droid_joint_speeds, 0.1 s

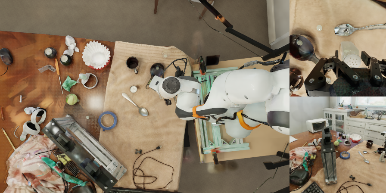R joints -9 -16 -17 -172 -13 156 -23, 289 -116 77, 0 0 -100, -16 99 0, 64. Camera 401 -13 1252, 0 -8 -100, -100 9 -1

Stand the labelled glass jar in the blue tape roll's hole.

[0.00, 0.00, 0.01, 0.00, 0.01, 0.00, 0.00, 0.27]
